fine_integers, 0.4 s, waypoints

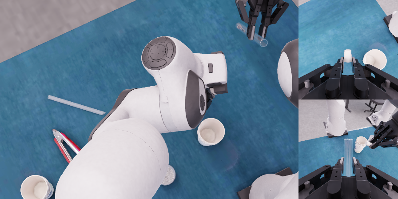R 403 -344 253, -67 38 -64, 39 91 12, 19. L 330 -181 186, -12 -41 -90, -92 38 -5, 18. Camera 128 83 1112, 25 -12 -96, -42 -91 0
40325,-34420,25272,-4016,-22606,-3537,1870,32966,-18077,18629,15359,-23125,4020,1752

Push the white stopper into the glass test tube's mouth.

42228,-21229,22674,-2417,-24225,-6142,9,31244,-13448,21891,22248,-14162,2186,40
